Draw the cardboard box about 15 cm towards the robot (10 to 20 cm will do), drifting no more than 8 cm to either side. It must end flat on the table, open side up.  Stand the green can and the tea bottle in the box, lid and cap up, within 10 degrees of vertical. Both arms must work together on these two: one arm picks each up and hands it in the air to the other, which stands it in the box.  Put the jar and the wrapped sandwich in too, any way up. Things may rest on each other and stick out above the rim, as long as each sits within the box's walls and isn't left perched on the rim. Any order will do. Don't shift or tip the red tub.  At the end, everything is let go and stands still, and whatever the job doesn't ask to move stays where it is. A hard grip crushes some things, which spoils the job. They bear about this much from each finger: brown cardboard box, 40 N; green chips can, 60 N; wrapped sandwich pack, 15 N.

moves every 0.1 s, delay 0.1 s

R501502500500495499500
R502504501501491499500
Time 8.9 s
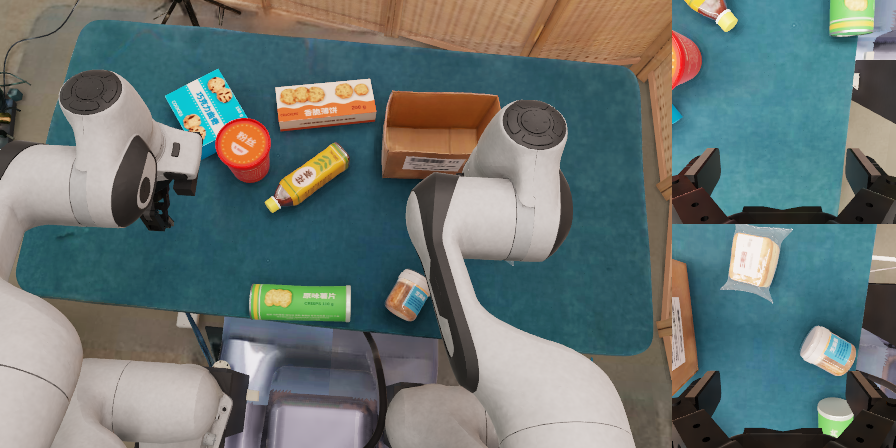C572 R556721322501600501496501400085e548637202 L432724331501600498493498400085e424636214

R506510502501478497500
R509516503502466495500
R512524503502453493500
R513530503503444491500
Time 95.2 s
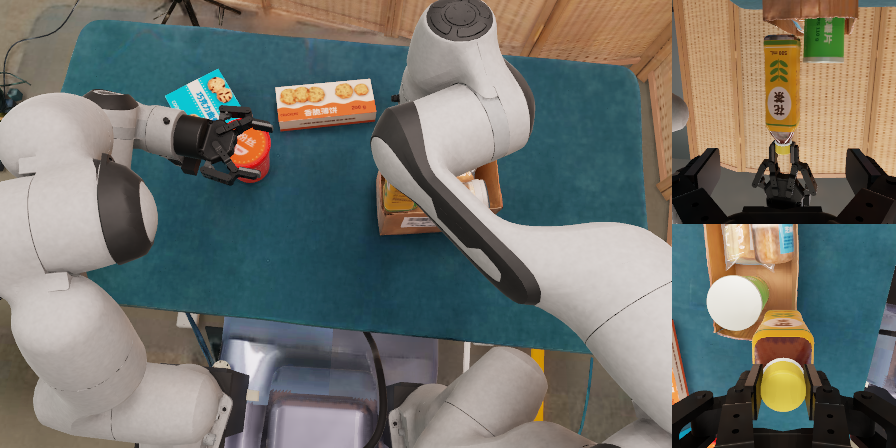C572 R532706343499600499503499400028e577633232 L472730356598500479521500598085e425641293

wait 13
R500502502
R501503503
R503510505
R505518508501499500490
R505531509
R505543509
R503553507
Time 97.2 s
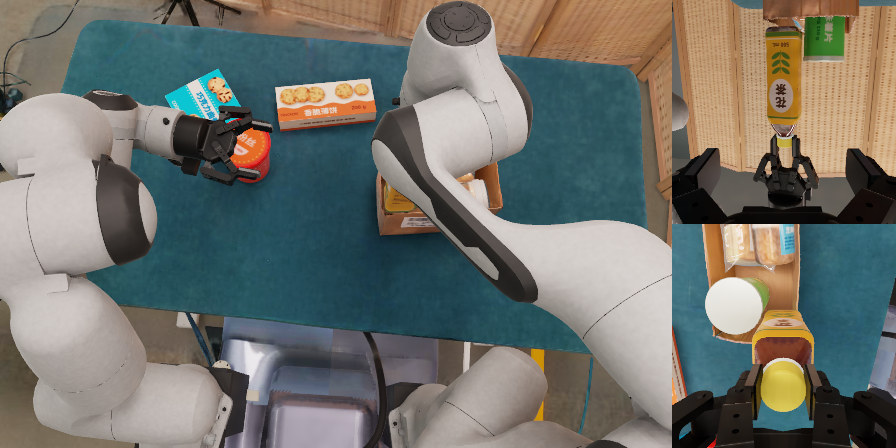C572 R533710344499600499503499400028e576633233 L472730356598500479521500598085e425641293

R502559505
R501561502
R501560502
R500551502
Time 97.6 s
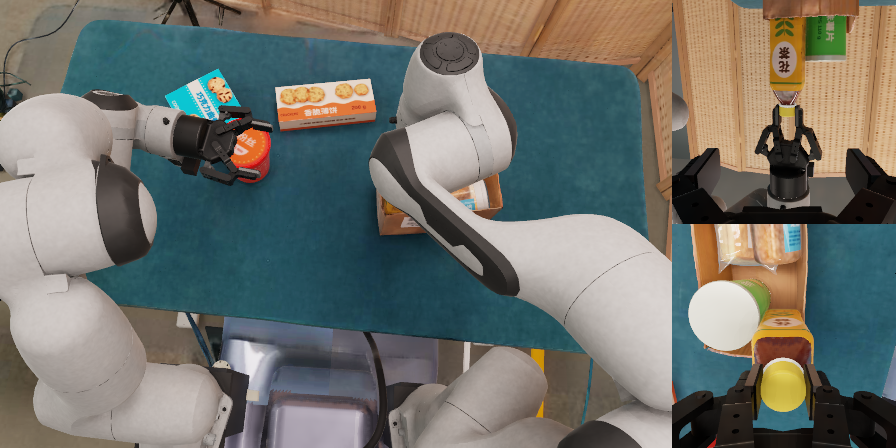C572 R533726345500600499503499400028e574632236 L472730356598500479521500598085e425641293

R500544502
R500536502
R500530502e485497512
R500527502e486497511
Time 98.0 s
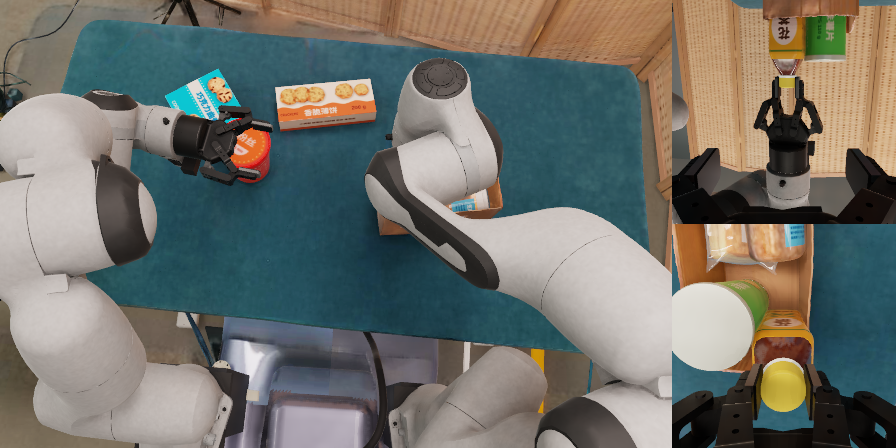C572 R533739345501600500504500400028e570631240 L472730356598500479521500598085e425641293

R500525502
R501521502
R501518502
R501513502
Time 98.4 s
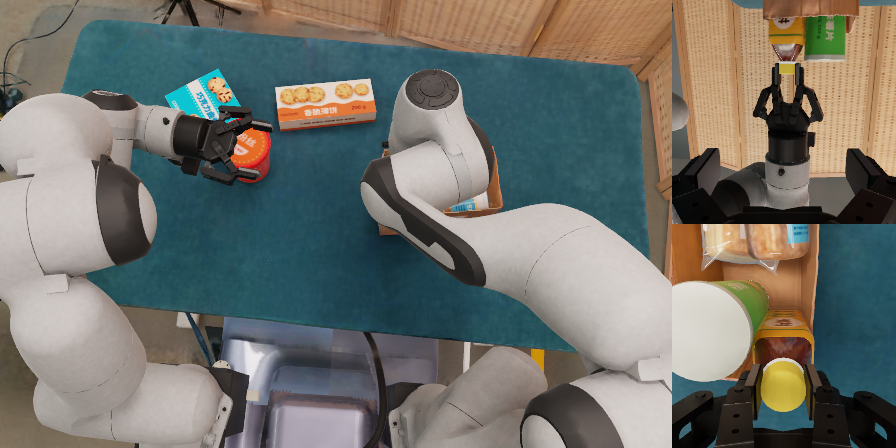C572 R533744345502600500505500400028e568630242 L472730356598500479521500598085e425641293

R501509502
R501506502
R501505502500501503490
R501504501
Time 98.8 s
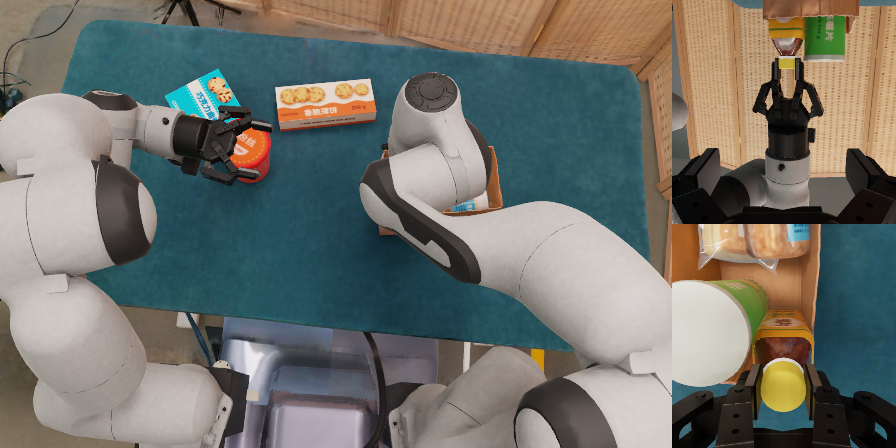C572 R533745345501600500505500400028e567630243 L472730356598500479521500598085e424641293

R501503501
hold
hold
hold
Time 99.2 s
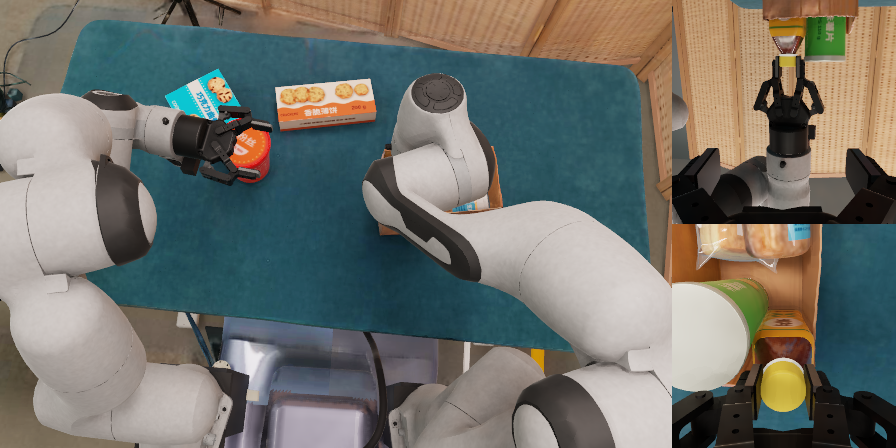C572 R534746345499600500504500400028e566630244 L471730356598500479521500598085e424641293

hold
R499499500500500500514
R499499500500500500514
R499499500500500500514
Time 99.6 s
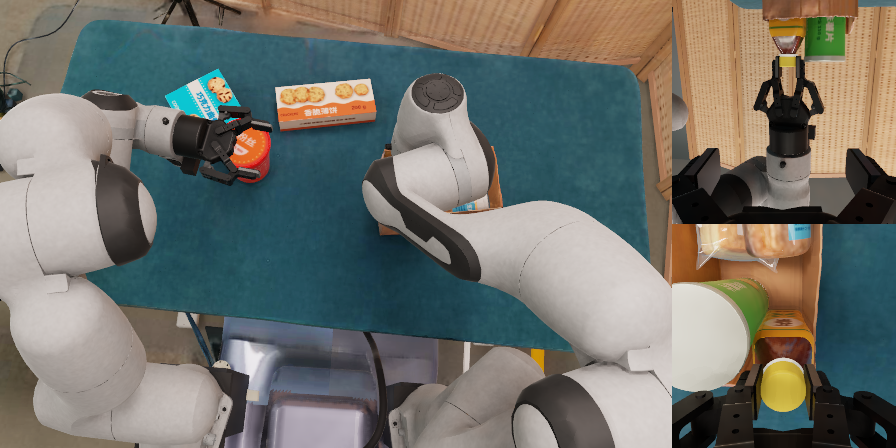C572 R533746345499600500504500400034e566630244 L471730356598500479521500598085e424641293

R500499499500500500508
R500496498
R500492497
R500480497
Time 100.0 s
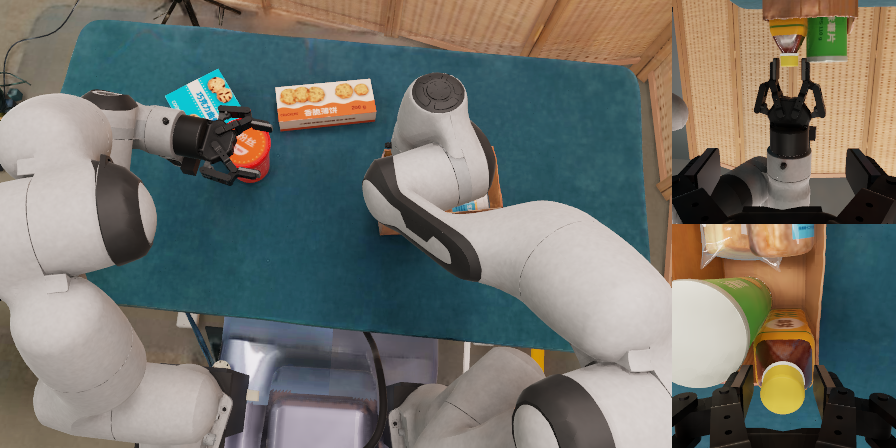C572 R533745346499600501504501400042e567630243 L472730356598500479521500598085e424641293

R501468497
R503455496498500499540
R504447496498501498540
R505453495498501498540
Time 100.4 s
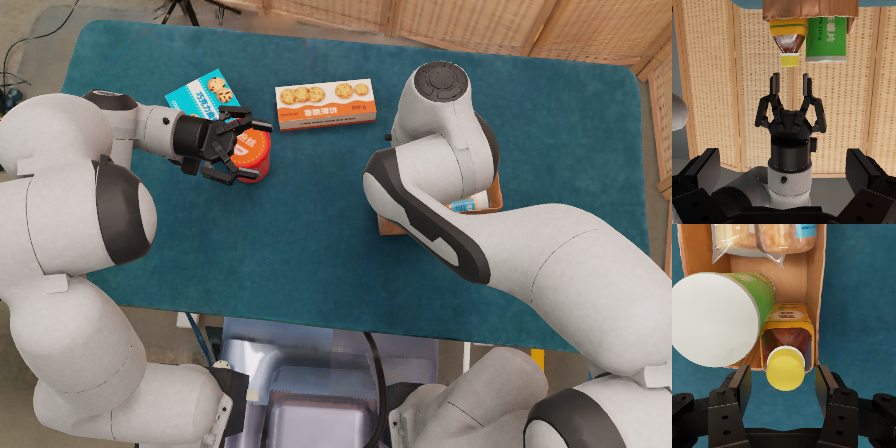C572 R532735347498600501505501400054e570631240 L472730356598500479521500598085e425641293

R506462495499501498531
R506479494499502497522
R507491494498502497513
R507499494498502496500
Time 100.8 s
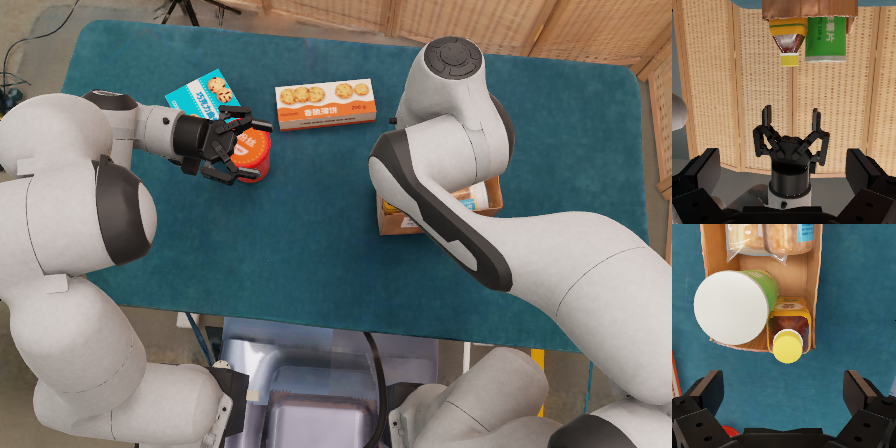C572 R532726347496600502506502400083e573631236 L472730356598500479521500598085e425641293

R507502494498502496500
R506502495498502496500
R506502495498502496500
R506501497499502496500
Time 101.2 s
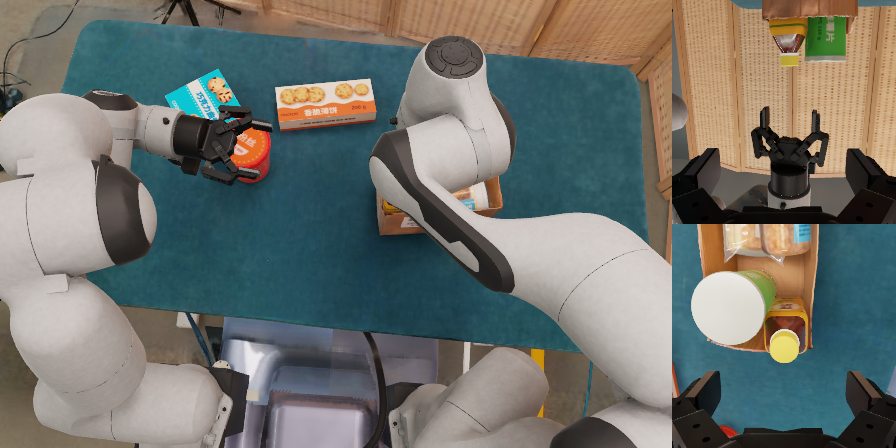C572 R532726346496600501506501400085e573632236 L472730356598500479521500598085e425641293

R505501499499502497500
R503500500
hold
hold
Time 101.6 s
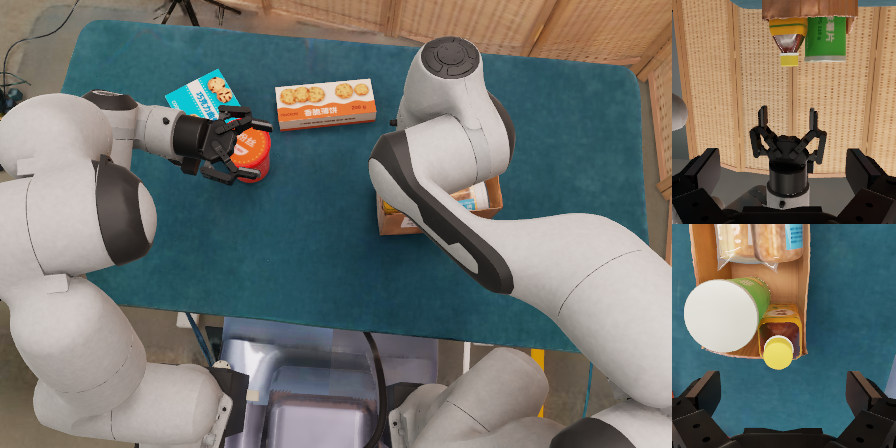C572 R533726345499600499504499400085e573632236 L472730356598500479521500598085e424641293

hold
hold
hold
hold
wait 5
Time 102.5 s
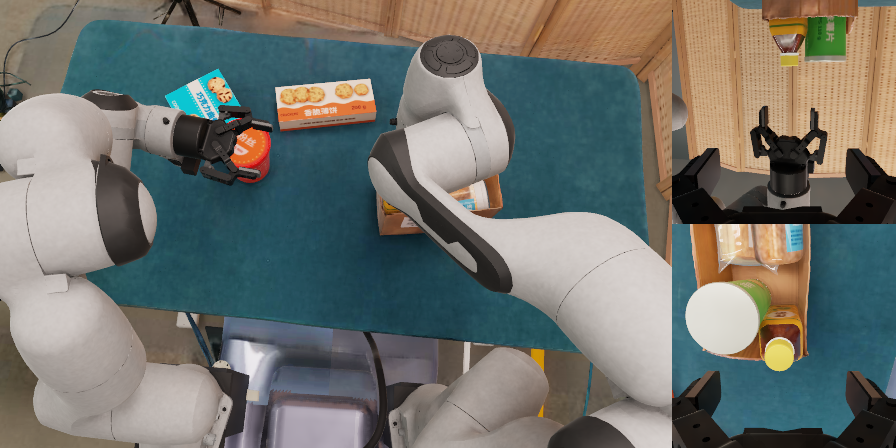C572 R533726345500600499504499400085e573631236 L472730356598500479521500598085e424641293

hold
hold
hold
hold
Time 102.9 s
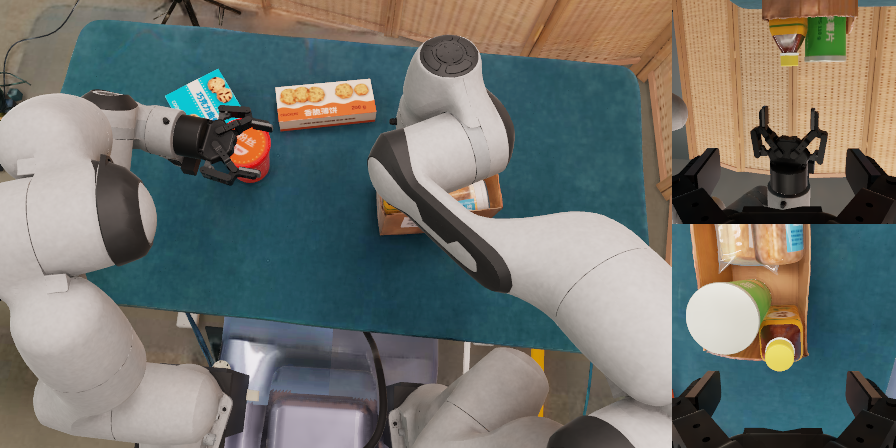C572 R533726345500600499504499400085e573631236 L472730356598500479521500598085e424641293

hold
hold
hold
hold
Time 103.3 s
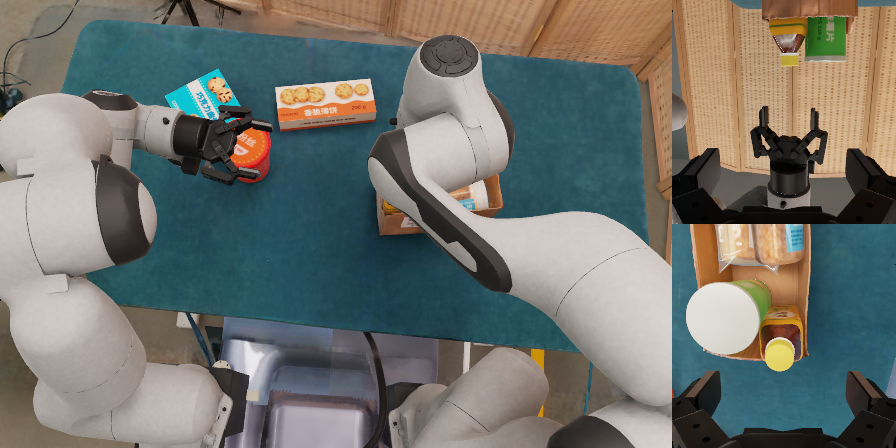C572 R533726345500600499504499400085e573631236 L472730356598500479521500598085e424641293

done
